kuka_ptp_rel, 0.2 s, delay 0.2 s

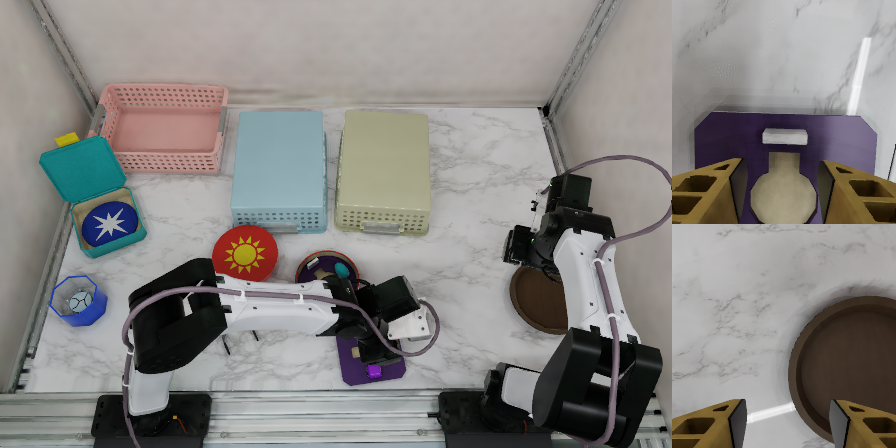R joints -15 71 52 -52 0 -1, 256 -378 126, 31 -9 -95, -27 -96 0, 45. L joints -71 111 72 -27 3 9, 123 -118 45, 7 -40 -91, -99 -15 -1, 37. Camera -170 -2 969, 51 -2 -86, -1 -100 1

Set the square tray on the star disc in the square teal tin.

R: PTP_REL {A1 0.00, A2 -0.09, A3 0.00, A4 0.00, A5 0.00, A6 0.00}
R: GRIP(45.2)
L: PTP_REL {A1 -0.05, A2 1.15, A3 0.51, A4 -0.24, A5 -0.06, A6 -0.26}
L: GRIP(38.4)
